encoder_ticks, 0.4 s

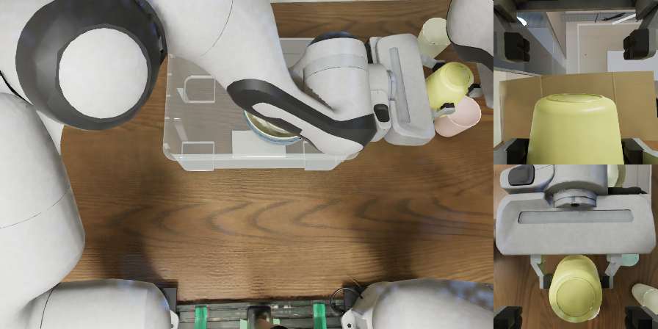R joints -5 -26 -5 -149 -2 122 -55, 384 -318 336, 0 1 -100, 100 3 0, 78. L joints 4 41 -55 -117 -121 137 -142, 386 -311 257, 5 -100 0, -100 -5 -3, 68. Camera 30 38 891, 32 -1 -95, 0 -100 1
1992,1747,1990,356,2023,3438,1424,78,2092,2519,1418,715,668,3606,437,68

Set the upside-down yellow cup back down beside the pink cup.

1995,1791,1984,316,2022,3524,1425,78,2094,2524,1414,719,680,3611,415,63
